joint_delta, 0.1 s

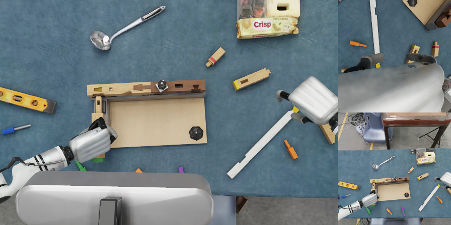R joints 40 -55 -16 -64 -110 77 32, 384 -352 213, -2 28 -96, 72 67 18, 44, tips 3 94 124, -9 132 148, -17 78 93, -35 75 87, -51 83 81. L joints -39 -71 2 -95 113 49 62, 337 162 112, 49 3 -87, 7 -100 0, 31, tips -1 89 121, 19 118 150, 18 81 75, 34 84 73, 51 87 68. Camera 226 -42 1136, 15 0 -99, 0 -100 0

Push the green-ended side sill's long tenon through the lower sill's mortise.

R500500500500500500500498t500500500i500500500m500500500r500500500l500500500 L502483501521506508500469t500500501i500501500m500500500r500500500l500500500
